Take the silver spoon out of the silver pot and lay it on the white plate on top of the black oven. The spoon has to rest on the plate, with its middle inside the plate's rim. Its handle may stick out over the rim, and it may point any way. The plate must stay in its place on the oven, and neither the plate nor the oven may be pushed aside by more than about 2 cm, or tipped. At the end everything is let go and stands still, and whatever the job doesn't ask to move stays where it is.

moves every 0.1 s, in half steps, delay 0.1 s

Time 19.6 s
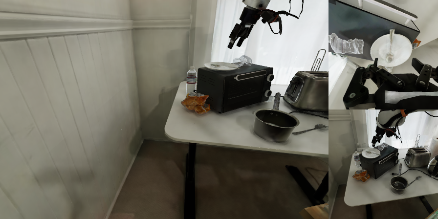C528 R583528459476594524428499431088e651439339

hold
hold
hold
hold
hold
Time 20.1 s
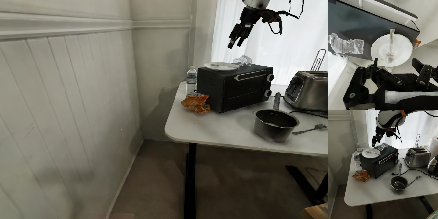C528 R583528459476594525428500431088e651439339

done
